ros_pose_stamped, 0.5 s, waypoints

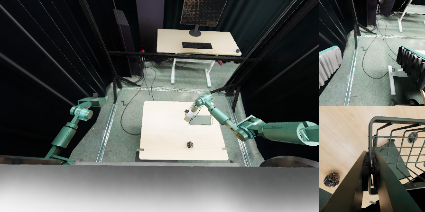R 442 -279 169, 8 -6 -99, 77 -63 10, 6. L 544 465 296, 73 -1 -68, 1 -100 2, 80. Base. Camera 60 1 1055, 48 -2 -88, 1 -100 2
right_pose: {position: {x: 0.4420, y: -0.2793, z: 0.1692}, orientation: {x: 0.901, y: 0.430, z: 0.024, w: 0.046}}
right_gripper: {position: 0.0061}
left_pose: {position: {x: 0.5445, y: 0.4645, z: 0.2958}, orientation: {x: 0.917, y: 0.009, z: 0.399, w: 0.008}}
left_gripper: {position: 0.0800}
base: {forward: 0.0000, left: 0.0000, turn_left: 0.000}

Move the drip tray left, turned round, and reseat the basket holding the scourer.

right_pose: {position: {x: 0.4250, y: -0.2639, z: 0.1721}, orientation: {x: 0.786, y: 0.616, z: 0.030, w: 0.040}}
right_gripper: {position: 0.0000}
